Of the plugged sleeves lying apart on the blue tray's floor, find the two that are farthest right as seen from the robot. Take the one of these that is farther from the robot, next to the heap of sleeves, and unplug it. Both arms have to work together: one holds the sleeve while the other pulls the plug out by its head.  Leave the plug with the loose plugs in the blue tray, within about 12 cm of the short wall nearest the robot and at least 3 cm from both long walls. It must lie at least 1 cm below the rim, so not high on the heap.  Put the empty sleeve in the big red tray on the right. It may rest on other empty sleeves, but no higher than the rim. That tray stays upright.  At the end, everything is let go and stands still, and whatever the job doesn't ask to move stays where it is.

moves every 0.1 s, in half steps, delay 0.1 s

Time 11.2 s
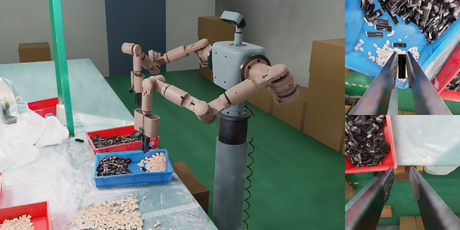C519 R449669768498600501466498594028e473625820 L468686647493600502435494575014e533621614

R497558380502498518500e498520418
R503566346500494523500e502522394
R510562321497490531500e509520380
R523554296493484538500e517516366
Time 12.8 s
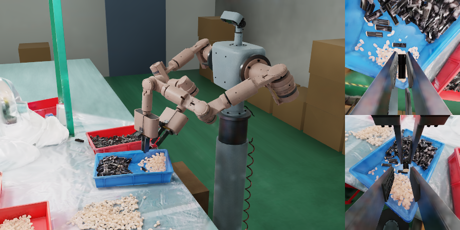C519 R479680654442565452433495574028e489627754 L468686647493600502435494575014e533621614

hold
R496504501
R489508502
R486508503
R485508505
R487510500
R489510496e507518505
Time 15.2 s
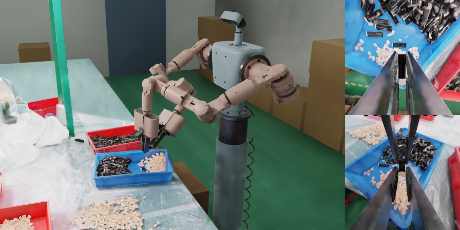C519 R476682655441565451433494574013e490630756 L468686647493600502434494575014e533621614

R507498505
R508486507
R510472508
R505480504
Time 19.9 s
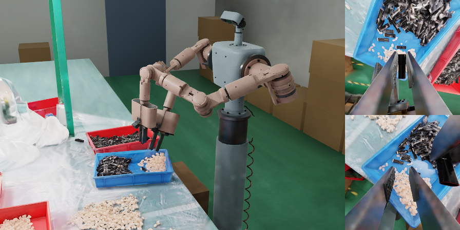C519 R479682640469585457419501559025e494622745 L466672643493600501435494575014e531611612

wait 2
R491498507e491498507
R467496526501500504500e472490526
R434490553503498510500e446474551
R405486587505498510500e423456577
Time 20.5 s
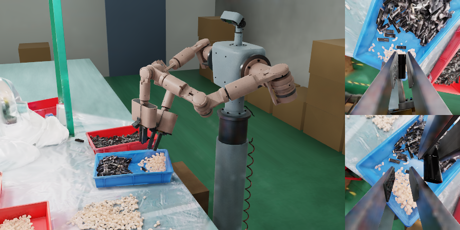C519 R474682645468585458419499559025e490620750 L466672643493600501435494575014e531611612

R383482624509502512500e411434606
R375480663514504509500e409416627
R381478695518508504500e421400648
R397478726518514498500e438390665
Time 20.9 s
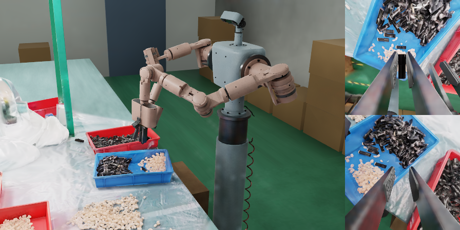C519 R453679672463586465420490559025e474607771 L466672643493600501435494575014e531611612

R421476748518520492500e461386677
R451478759516526485500e487388683
R486478750513530481500e512398679
R519480730508530477500e533414667
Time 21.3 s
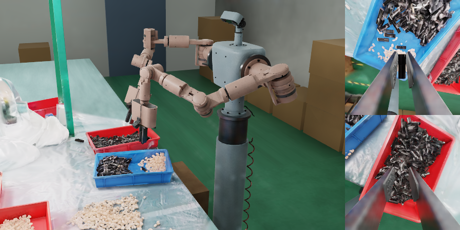C519 R441675728469593483430489570026e468583810 L466672643493600501435494575014e531611612

R543482694503530475500e544432648
R551486646500528477500e547454617
R547492604500522483500e541472587
R532494558498514489500e526484552
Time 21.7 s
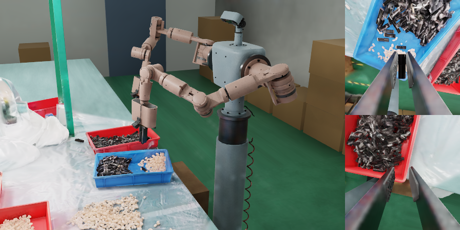C519 R450673758481598489441498581026e474572833 L466672643493600501435494575014e531611612

R509496522499504496500e511494521
R500498506
hold
hold
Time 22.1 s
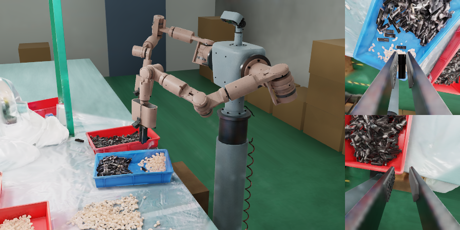C519 R453673763484598489444500583026e477571839 L466672643493600501435494575014e531611612

hold
L499500504502504501500e500500500
L496506511502508501500e499504502
L493512521503516503500e501508504
L490518533504524506500e503514503
L489524543505532508500e504520506
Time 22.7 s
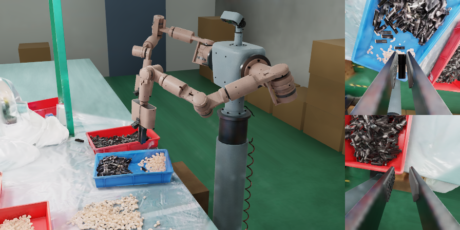C519 R453673763484598489444500583026e477571839 L465674645492600503441492580014e531612612

L488528551507538509500e505524508
L487530559509542512500e505526510
L487532570508546513500e507530511
L489534577509550516500e508530513
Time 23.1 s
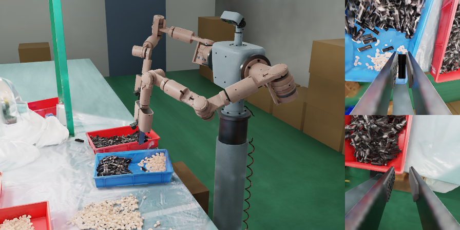C519 R453673763484598489444500583026e477571839 L462679656486598512469484594014e532617613

L492532582510552519500e508532513
L495530585510554519500e509532516
L495528590509556522500e510532519
L498522593508554524500e510532519
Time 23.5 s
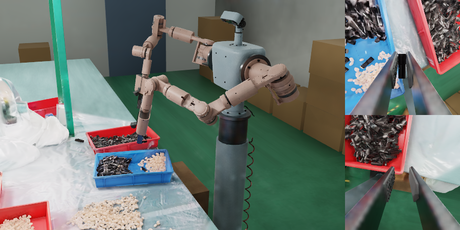C519 R453673763484598489444500583026e477571839 L459685673479594526512476596014e534623616

L502520594508552524500e512532519
L505516593509550527500e513532517
L507510592509550529500e514534514
L511506587509546529500e514530516
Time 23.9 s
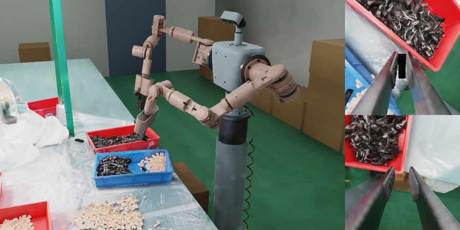C519 R453673763484598489444500583026e477571839 L459689693474588541553478582014e536630619

L512502583509542529500e514528516
L514500579507540528500e514526516
L513498571506534525500e512522515
L514496562506530524500e510520512
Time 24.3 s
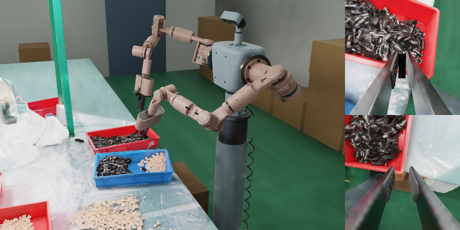C519 R453673763484598489444500583026e477571839 L462689712471578555582490557014e539636622

L513494553506524519500e511518510
L511494540505518515500e507514509
L508496531504514512500e507512505
L505498517502508507500e503506503
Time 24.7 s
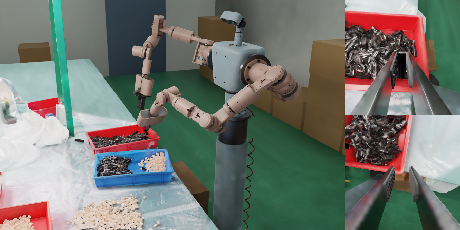C519 R453673763484598489444500583026e477571839 L463687720470573561590499544014e540639624

L502500507e502504501
hold
hold
hold
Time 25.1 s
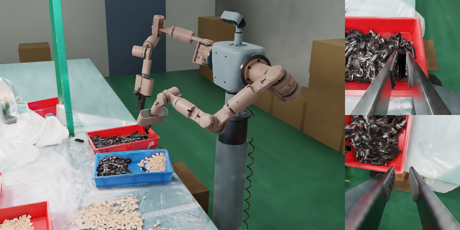C519 R453673763484598489444500583025e477571839 L463687722470572562591501542014e541639624

hold
L502506505
L505512508
L507516509
L506518506e514520516
L503520503e515520518
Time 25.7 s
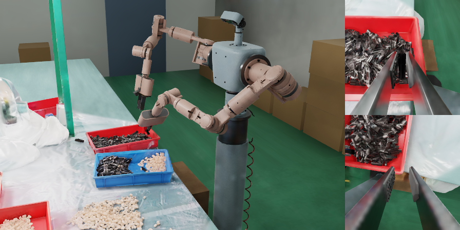C519 R453673763484598489444500583025e477571839 L465689724470572563591501542014e542641626

L502520505
L501520503
L500520500
L500512500500500500514
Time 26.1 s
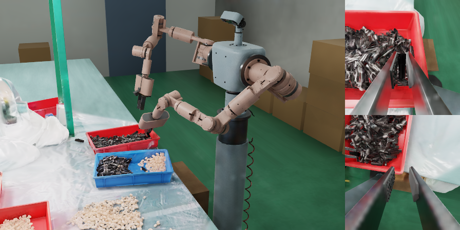C519 R453673763484598489444500583025e477571839 L465694724471572563591501542014e544644628

L500504500500498500512
hold
hold
hold
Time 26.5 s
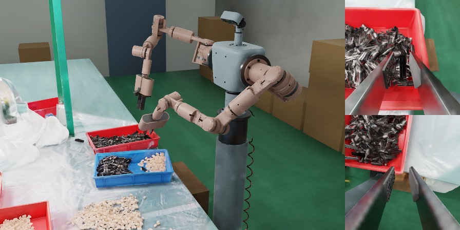C519 R453673763484598489444500583025e477571839 L465695724470572563591501542026e544644628

hold
L503458491
L508414484
L504418489499502502518
L499442496499502502518
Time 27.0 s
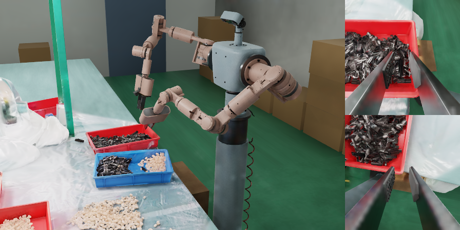C519 R453673763484598489444500583025e477571839 L466683724470572563591501542032e543642626

L499452496500500500525
L499452497500500500519
L499452497500500500525
L501452498500500500520
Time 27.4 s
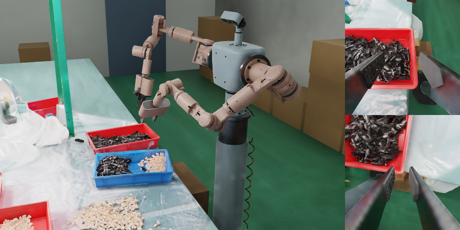C519 R453673763484598489444500583025e477571839 L466673722470572562591501542075e540637625

L500470500500500500507
L498490499
hold
hold
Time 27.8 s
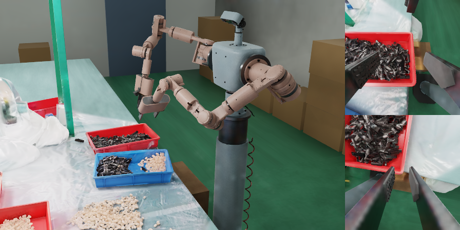C519 R453673763484598489444500583025e477571839 L466669722470572563591501542081e539635625

hold
hold
hold
hold
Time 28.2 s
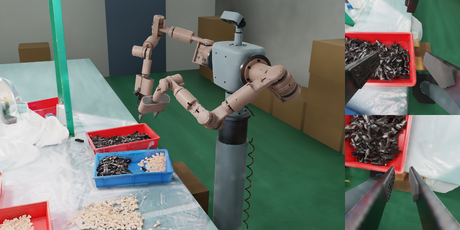C519 R453673763484598489444500583025e477571839 L466669722470572563591501542081e539635625

hold
hold
hold
hold
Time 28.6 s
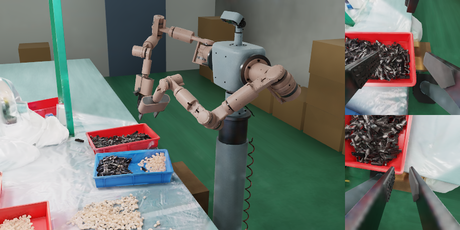C519 R453673763484598489444500583025e477571839 L466669722470572563591501542081e539635625

hold
hold
hold
hold
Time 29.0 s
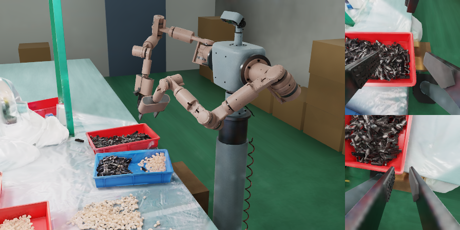C519 R453673763484598489444500583025e477571839 L466669722470572563591501542081e539635625

done
